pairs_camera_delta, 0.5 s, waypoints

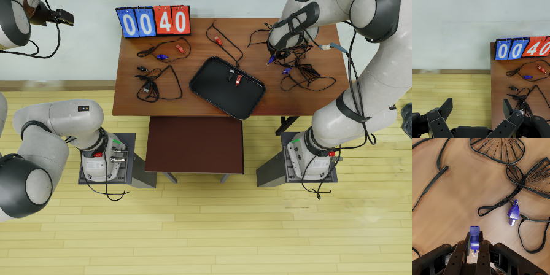R 341 -404 1164, -1 30 95, 69 69 -22, 17. L -512 -396 800, -3 -19 98, 100 0 3, 89. Camera 1048, 1 -30 -95

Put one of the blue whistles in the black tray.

R: position x=-101 y=+88 z=-29 rotation rx=+0.3 ry=-6.1 rz=-19.1 grip=-17
